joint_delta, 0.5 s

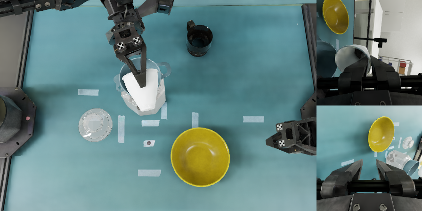R joints 31 -41 54 -21 50 -50, -75 -240 172, -1 54 -84, -2 84 54, 29. L joints 30 14 6 -68 91 23, 33 43 255, -86 -36 -35, -34 -11 94, 2. Camera -168 -15 779, 28 5 -96, 2 -100 -4

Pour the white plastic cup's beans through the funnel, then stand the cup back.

R500500500500500500501 L536542520397572544499
